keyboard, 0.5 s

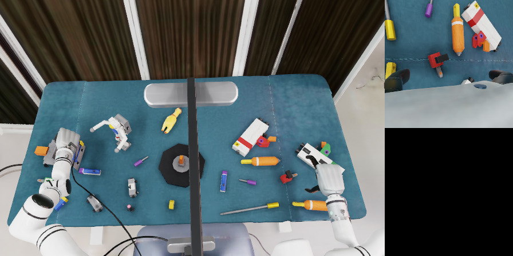R 416 1078 415, -45 78 43, 2 -48 88, 106, tips -15 67 144, -23 161 147, -24 69 86, -40 74 74, -55 78 62. L -523 1158 556, -44 90 6, 14 0 99, 95, tips -10 70 141, 1 154 150, 10 72 83, 28 75 80, 45 79 71. Camera 1238, -1 87 49, 100 1 0

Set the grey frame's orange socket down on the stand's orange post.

R> x1 L> a6 f12 z7
